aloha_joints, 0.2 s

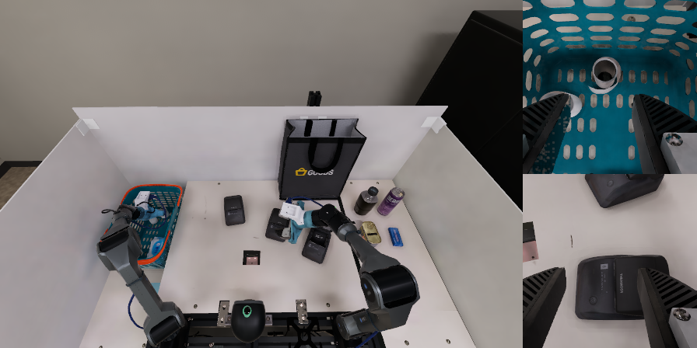R joints 11 91 -56 50 44 -95, 339 -83 267, 29 60 -74, 95 -29 13, 61. L joints 32 132 -91 -38 34 64, 483 517 98, 52 -6 -85, -4 -100 4, 52. Camera -78 -1 1063, 64 -1 -76, -1 -100 0
[0.567, 2.312, -1.594, -0.662, 0.592, 1.123, 0.54, 0.191, 1.581, -0.985, 0.879, 0.770, -1.657, 0.63]

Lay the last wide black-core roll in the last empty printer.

[0.556, 2.290, -1.621, -0.666, 0.606, 1.125, 0.55, 0.191, 1.581, -0.986, 0.879, 0.770, -1.657, 0.64]
